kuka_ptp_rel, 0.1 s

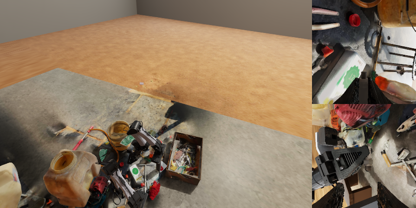R joints 6 133 12 77 -53 51, 232 -70 271, 33 83 -44, -13 -42 -90, 37. L joints -21 142 24 72 30 -49, 266 32 209, 38 -70 -61, 9 -63 77, 12. Camera -241 499 1572, 27 -72 -64, -94 -35 0

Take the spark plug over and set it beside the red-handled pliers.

R: PTP_REL {A1 0.61, A2 1.33, A3 0.19, A4 1.83, A5 0.53, A6 0.87}
R: GRIP(35.8)
L: PTP_REL {A1 -0.23, A2 -0.22, A3 0.03, A4 0.41, A5 0.22, A6 -0.94}
L: GRIP(0.0)
